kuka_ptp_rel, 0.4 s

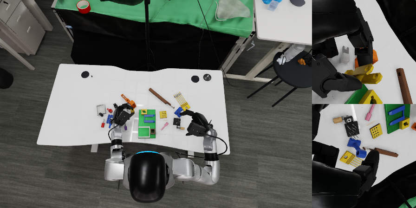R joints 15 -49 -19 -23 7 10 35, 223 -183 180, -10 71 -70, 97 23 9, 93, tips -4 30 133, -7 141 128, -42 45 65. L joints -12 5 10 24 28 -1 -8, 340 112 66, 23 -78 -58, -97 -21 -10, 15, tips 16 -74 124, 14 -95 130, -36 -43 60. Camera -3 -33 1091, 36 0 -93, -2 -100 0

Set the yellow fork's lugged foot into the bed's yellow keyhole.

R: GRIP(96.8)
L: PTP_REL {A1 -0.70, A2 -0.91, A3 1.50, A4 1.80, A5 -2.12, A6 0.74, A7 0.06}
L: GRIP(0.0)
